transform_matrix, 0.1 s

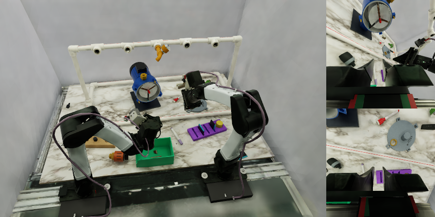R 342 -210 134, 62 12 -77, 20 -98 0, 22. L 262 -24 145, 99 -12 -12, 1 -65 76, 26. Camera -425 22 886, 71 -9 -70, -12 -99 0
right matrix: 0.758 0.197 0.622 0.342 0.153 -0.980 0.124 -0.210 0.634 0.001 -0.773 0.134; gripper: 0.022
left matrix: 0.166 0.014 0.986 0.262 0.749 -0.653 -0.117 -0.024 0.642 0.757 -0.119 0.145; gripper: 0.026

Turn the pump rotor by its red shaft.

right matrix: 0.865 0.222 0.451 0.312 0.198 -0.975 0.102 -0.243 0.462 0.001 -0.887 0.139
left matrix: 0.074 0.037 0.997 0.284 0.858 -0.511 -0.045 -0.022 0.508 0.859 -0.070 0.152; gripper: 0.027
